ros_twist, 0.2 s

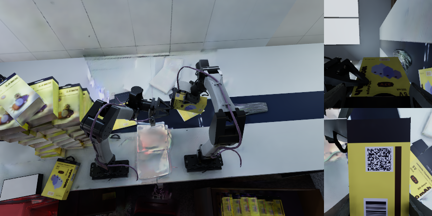R 296 -174 201, 9 41 -91, 96 -27 -2, 44. L 245 -76 176, -28 -96 -7, 0 7 -100, 67. Camera -145 -22 968, 46 -3 -89, -8 -100 -1

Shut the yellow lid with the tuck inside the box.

right_twist: {linear: {x: 0.009, y: -0.018, z: -0.002}, angular: {x: -0.06, y: -0.03, z: -0.05}}
right_gripper: {position: 0.033}
left_twist: {linear: {x: 0.000, y: 0.000, z: 0.000}, angular: {x: 0.00, y: -0.01, z: 0.01}}
left_gripper: {position: 0.068}
